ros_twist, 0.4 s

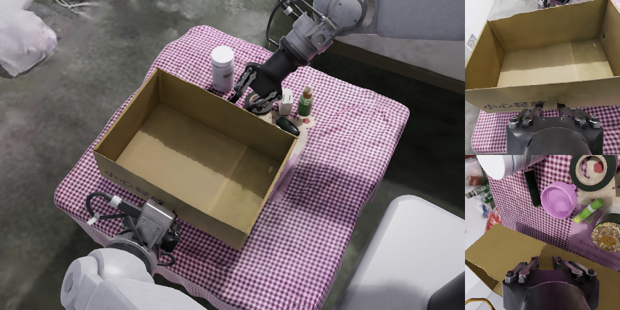R 582 3 103, 38 70 -61, -81 -7 -58, 22. L 568 223 99, 28 -63 -73, -95 -9 -29, 23. Camera 284 457 869, 27 -43 -86, -85 -53 0

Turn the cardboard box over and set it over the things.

right_twist: {linear: {x: -0.038, y: -0.045, z: 0.132}, angular: {x: 0.29, y: -0.60, z: 0.14}}
right_gripper: {position: 0.022}
left_twist: {linear: {x: -0.024, y: -0.044, z: 0.138}, angular: {x: 0.04, y: -0.64, z: -0.09}}
left_gripper: {position: 0.022}
